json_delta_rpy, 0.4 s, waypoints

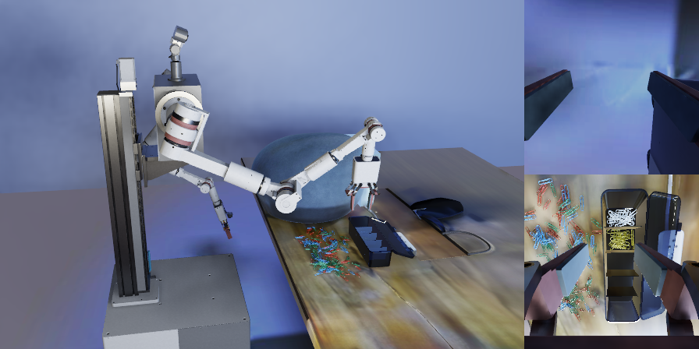R 660 -387 147, 2 17 -99, 100 -8 0, 52. L 284 431 -336, 30 0 -95, 1 -100 0, 78. Base. Camera 24 -1959 873, 17 92 -34, 98 -18 0

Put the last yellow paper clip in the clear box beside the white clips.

{"right": {"position": {"x": -0.1, "y": 1.5, "z": -0.6}, "rotation": {"roll": 0.2, "pitch": 0.0, "yaw": 0.1}, "grip": 1.00}, "left": {"position": {"x": -0.1, "y": 0.1, "z": -0.2}}}
